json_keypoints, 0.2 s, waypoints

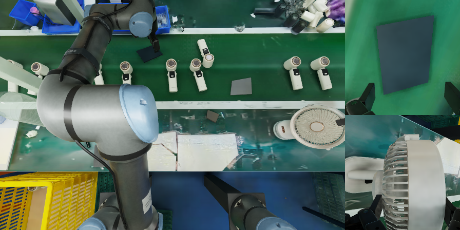R 362 -546 213, -13 59 -79, -17 78 61, 74. L 807 147 47, -1 0 -100, 91 41 0, 88. Camera 263 38 739, 23 1 -97, 0 -100 -1
{"right": {"points": [377.4, -617.5, 308.3, 369.8, -582.9, 184.3, 353.5, -509.7, 241.7]}, "left": {"points": [807.3, 146.5, 166.9, 855.7, 168.6, 46.6, 757.5, 124.6, 47.2]}}

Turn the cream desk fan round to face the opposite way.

{"right": {"points": [380.9, -616.9, 319.1, 367.7, -567.1, 207.3, 356.7, -525.6, 240.2]}, "left": {"points": [807.2, 146.5, 166.9, 855.7, 168.5, 46.7, 757.5, 124.5, 47.1]}}
